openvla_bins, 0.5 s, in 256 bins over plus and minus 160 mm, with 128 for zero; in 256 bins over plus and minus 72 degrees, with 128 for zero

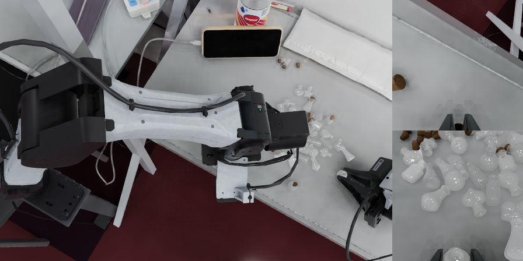R 293 90 781, -68 -45 58, 66 -73 21, 17. L 55 39 786, -7 18 98, -100 5 -8, 7. Camera 795, 0 -26 -96

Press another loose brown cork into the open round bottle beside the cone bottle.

128 128 128 128 128 128 26 145 125 108 108 136 111 6
